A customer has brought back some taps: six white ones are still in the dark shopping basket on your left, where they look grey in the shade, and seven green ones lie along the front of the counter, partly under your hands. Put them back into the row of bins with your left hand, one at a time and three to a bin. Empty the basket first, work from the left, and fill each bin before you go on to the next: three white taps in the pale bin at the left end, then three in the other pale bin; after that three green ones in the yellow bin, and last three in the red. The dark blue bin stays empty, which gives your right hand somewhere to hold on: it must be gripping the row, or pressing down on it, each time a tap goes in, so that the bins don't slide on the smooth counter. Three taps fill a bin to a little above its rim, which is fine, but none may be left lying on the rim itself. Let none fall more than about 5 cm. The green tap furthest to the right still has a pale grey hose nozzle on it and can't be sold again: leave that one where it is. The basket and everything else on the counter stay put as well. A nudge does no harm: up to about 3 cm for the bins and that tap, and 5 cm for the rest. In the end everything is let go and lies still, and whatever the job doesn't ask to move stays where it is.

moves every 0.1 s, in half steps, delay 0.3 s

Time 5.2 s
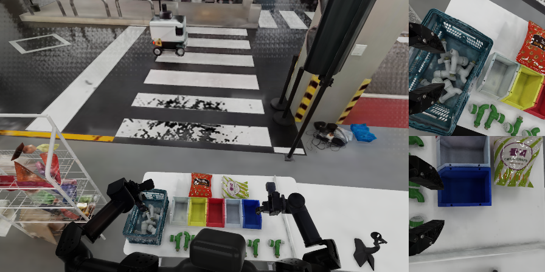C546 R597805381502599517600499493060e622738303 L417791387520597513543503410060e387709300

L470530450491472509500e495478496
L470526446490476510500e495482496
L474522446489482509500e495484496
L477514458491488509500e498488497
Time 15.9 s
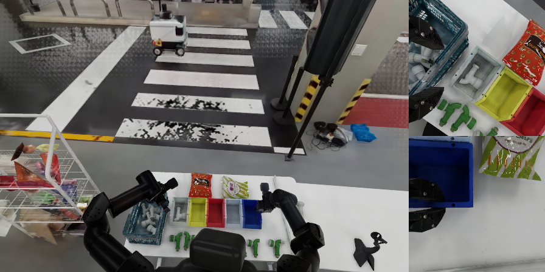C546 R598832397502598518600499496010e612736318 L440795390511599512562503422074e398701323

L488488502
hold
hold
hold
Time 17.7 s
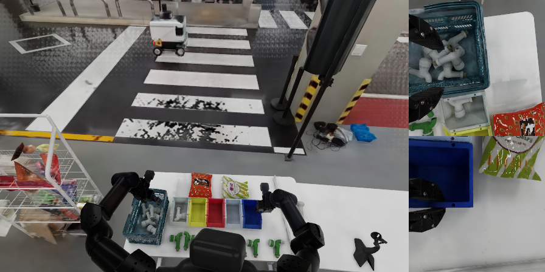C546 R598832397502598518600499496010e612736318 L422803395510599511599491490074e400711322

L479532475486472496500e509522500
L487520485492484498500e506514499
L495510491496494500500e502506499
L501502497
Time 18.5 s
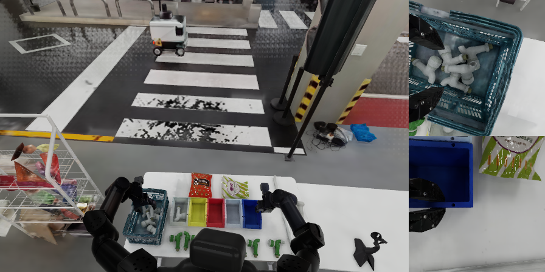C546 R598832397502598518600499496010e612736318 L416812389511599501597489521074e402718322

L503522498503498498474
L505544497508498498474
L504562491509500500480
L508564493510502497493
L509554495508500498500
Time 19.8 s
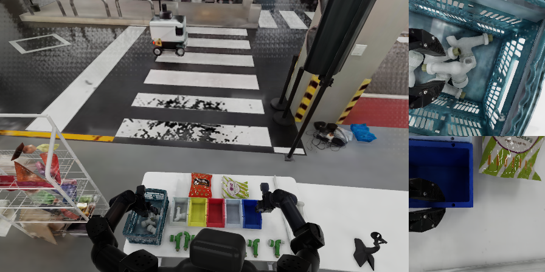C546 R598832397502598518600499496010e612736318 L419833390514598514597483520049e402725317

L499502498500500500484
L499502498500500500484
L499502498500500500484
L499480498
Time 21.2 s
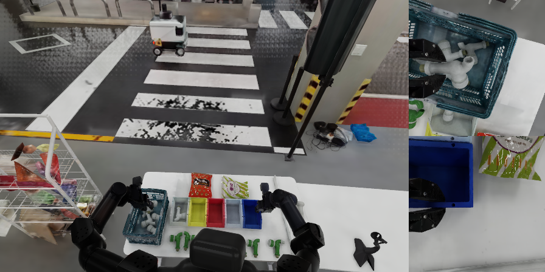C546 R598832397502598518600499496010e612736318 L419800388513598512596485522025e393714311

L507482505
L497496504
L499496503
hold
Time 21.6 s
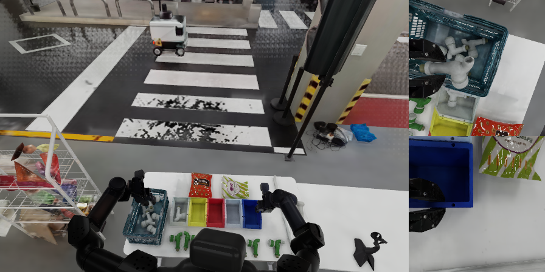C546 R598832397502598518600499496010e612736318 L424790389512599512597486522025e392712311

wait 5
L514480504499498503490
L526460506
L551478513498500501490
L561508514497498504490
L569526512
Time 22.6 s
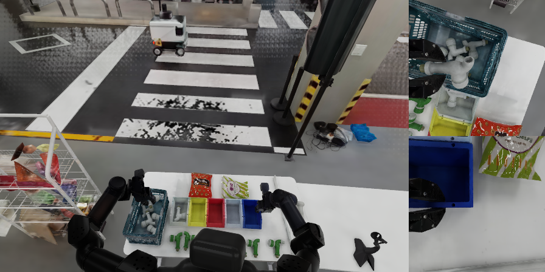C546 R598832397502598518600499496010e612736318 L426786390510599512596487523025e393712313

L566528511498500501490
L561532511497498502490
L563532510495498503490
L560536510
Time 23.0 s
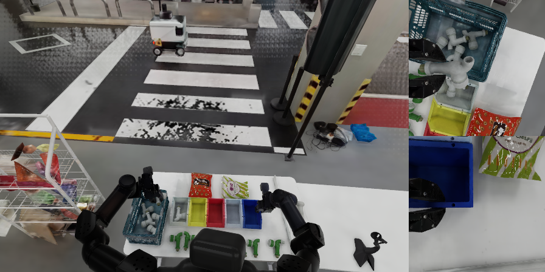C546 R598832397502598518600499496010e612736318 L438789393508599511596489525026e398715318

L556538510497498504490
L551546508e533510530
L552550507497498502490e535510531
L540552510497498506490
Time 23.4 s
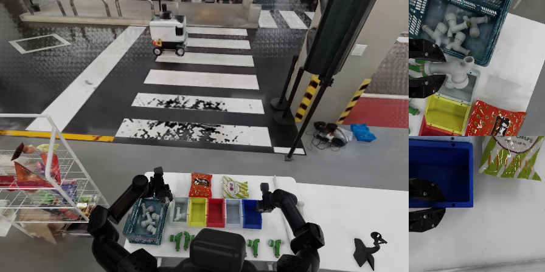C546 R598832397502598518600499496010e612736318 L450795396506599509596492526026e404719324

L539556508496498505490
L531562506497496502490
L523568503497496504490
L516572500496496505490
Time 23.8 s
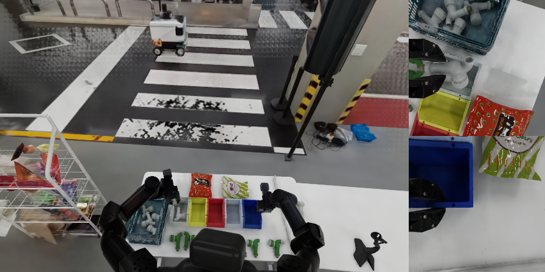C546 R598832397502598518600499496010e612736318 L460805398504600507596494528026e412723329

L514572497495498503490
L505574497496498505490
L502574495496498505490
L502562495
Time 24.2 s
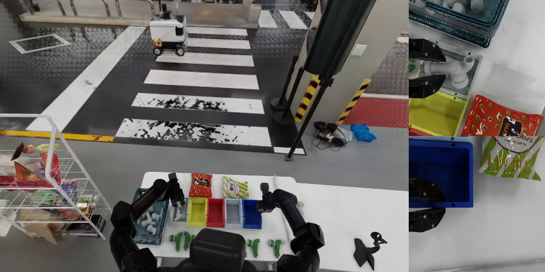C546 R598832397502598518600499496010e612736318 L464818399502600505595496530026e420727332

L497548495
L495524496500498500514
L497508495500498500511
L501500497500500500509
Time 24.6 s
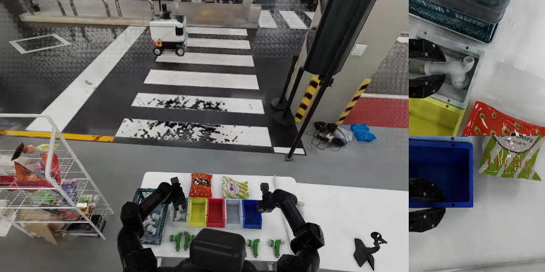C546 R598832397502598518600499496010e612736318 L465830399500600504595498531026e426731334

L503498498
L501474497
L502450499
L502440503503514501539
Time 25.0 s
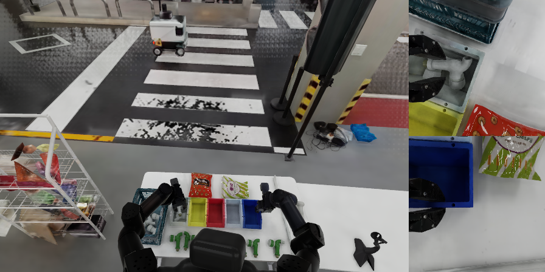C546 R598832397502598518600499496010e612736318 L464830399500600504595499531035e426731333

L505440504503526501539
L490440499501532502529
L475442493501532502512
L457440485502534503500
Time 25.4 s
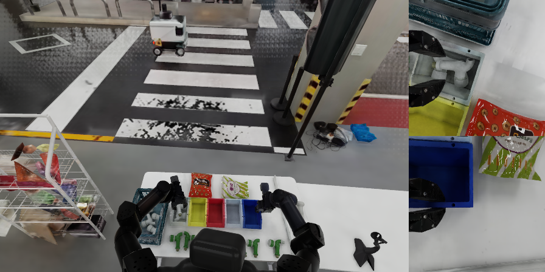C546 R598832397502598518600499496010e612736318 L464820398500600504598499522063e422727333

L445436480502536503500
L438434480502536503500
L437434478502536503500
L439436477502538503500
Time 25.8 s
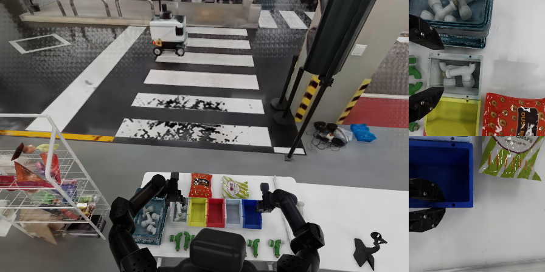C546 R598832397502598518600499496010e612736318 L456807395500600504600501497075e415720333

L438434480502536503500
L444438481501532502500
L447442484501530502500
L473466492501518502500e482466492
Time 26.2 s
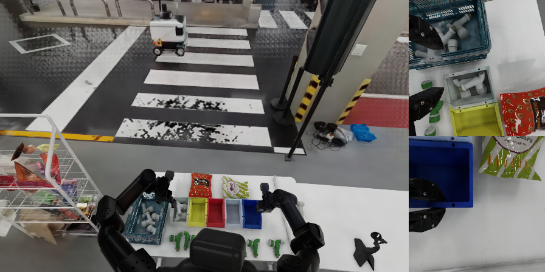C546 R598832397502598518600499496010e612736318 L443795389498600505595503470075e407712330

L497488502e492476498
L500500500
L497502499
hold
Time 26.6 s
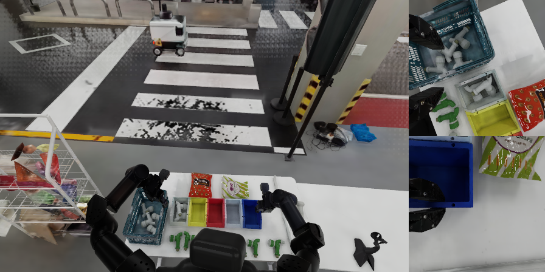C546 R598832397502598518600499496010e612736318 L437787388498600505591504458075e403706328

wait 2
L490512503497514499491
L481524506494528501491
L487528505491534500493
L483528507492538502500
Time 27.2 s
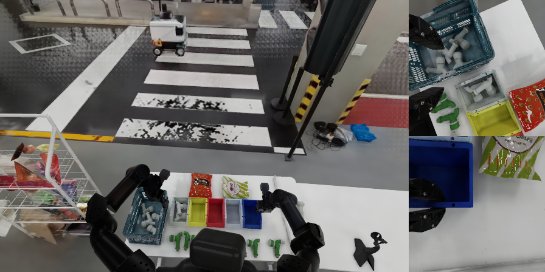C546 R598832397502598518600499496010e612736318 L435789388498600505589504454073e404705328

L481532504490540503500e503460510
L479534503490542503500e504456511
L470532503490538503500
L469534501489536501500
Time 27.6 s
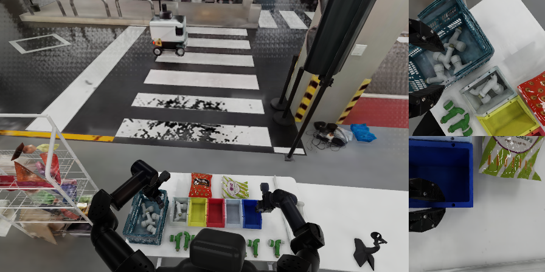C546 R598832397502598518600499496010e612736318 L432794390499600500575500434067e405702330

L472534504491536500500
L472534504491534500500
L472534504491534500500
L472534507491534500500
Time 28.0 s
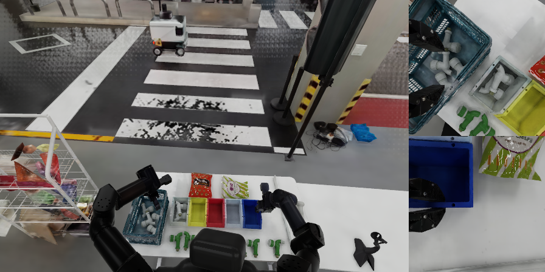C546 R598832397502598518600499496010e612736318 L427801392498600494554496416066e406697332

L472534507490534499500
L472534507492534498500
L470538503492532498500
L470538503489532497500
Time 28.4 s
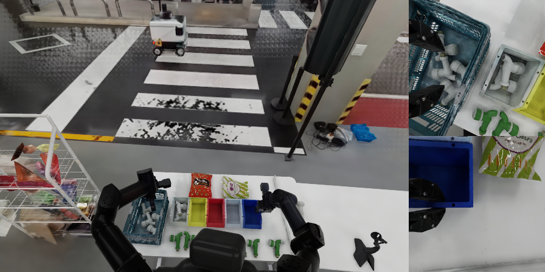C546 R598832397502598518600499496010e612736318 L423807394498599489530490405066e408698333

L480524502493518499500
L480522502496516500500
L486522503494522497500
L482524501494520497500
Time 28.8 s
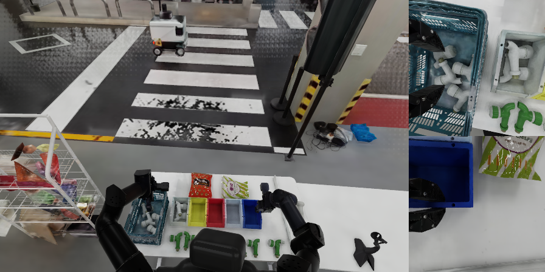C546 R598832397502598518600499496010e612736318 L418813395497599484509484402066e410702335

L485516502497510499500
L489514501497508499500
L492514502497512499500
L489516501497512499500
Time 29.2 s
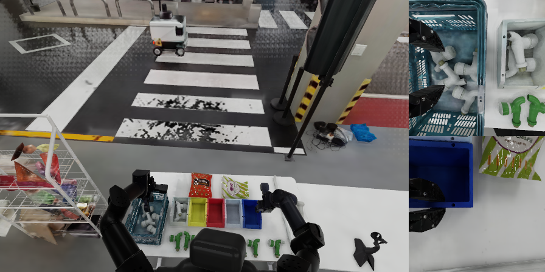C546 R598832397502598518600499496010e612736318 L416816396497598481496481402066e413705336

L488514500496510497500
L488516500495510498500
L491512500497508499500
L496508500
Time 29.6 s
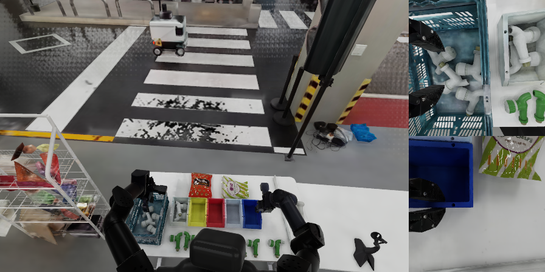C546 R598832397502598518600499496010e612736318 L415819396497598479487479403066e415708337

L498504501
L498502501
hold
hold
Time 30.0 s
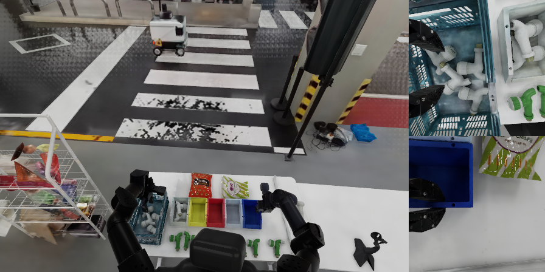C546 R598832397502598518600499496010e612736318 L414820396496598478483478404066e417711338

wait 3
L514518492500500500495
L527536487502498499495
L538548478502496499500
L537550477
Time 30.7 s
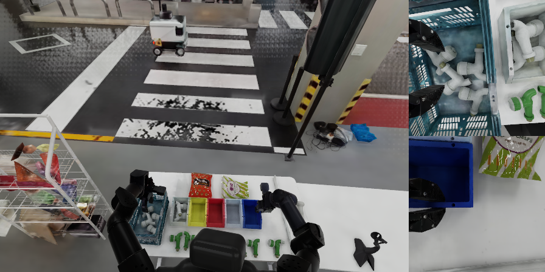C546 R598832397502598518600499496010e612736318 L414821397496598479484479404065e418712338

L531550478499498498500
L526548481499496498500
L513538486
L507528492
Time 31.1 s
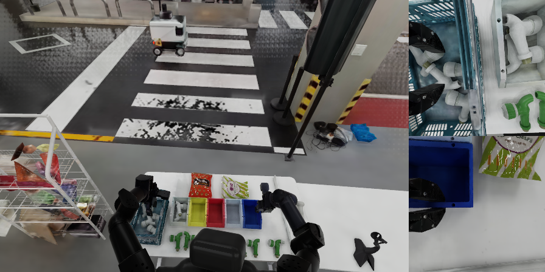C546 R598832397502598518600499496010e612736318 L421831393497598480485480403062e419715337

L503524496502496499500
L504524495
L501522493
L502520495
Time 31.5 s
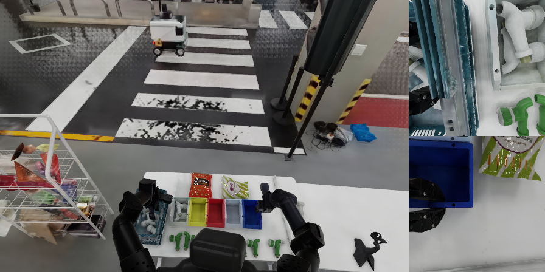C546 R598832397502598518600499496010e612736318 L423838391498598480487480403062e422719337

L501512497500498500462
L501504497500500500462
L498500501500500500472
L498500501500500500487
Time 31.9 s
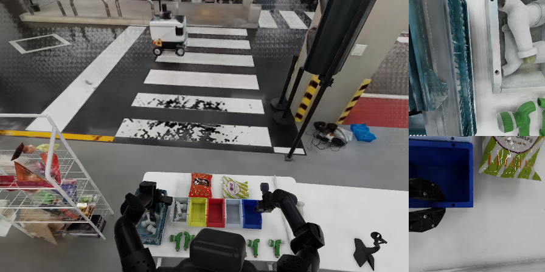C546 R598832397502598518600499496010e612736318 L423841390498598480488480403053e423722337

L498500501500500500487
L500500500500500500487
L487478510
L475456516
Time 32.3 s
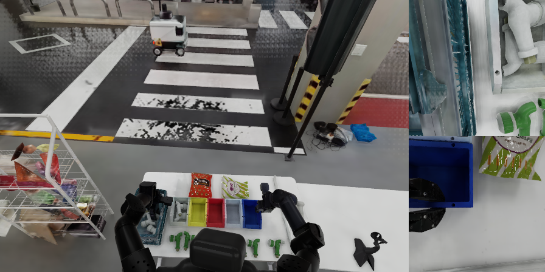C546 R598832397502598518600499496010e612736318 L423841390498598480488480403038e423722337

L466420526
L469398527
L485384522
L500380512
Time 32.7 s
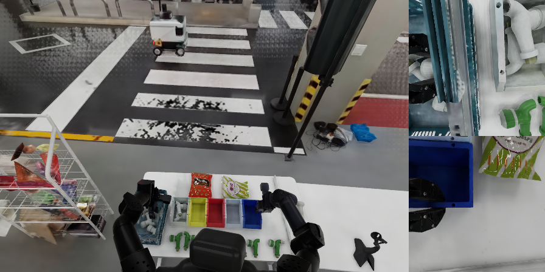C546 R598832397502598518600499496010e612736318 L419834392498598479488479403038e419716337

L510378506501498497490
L516378507499494494490
L529392507499494494490
L542406509500494496490
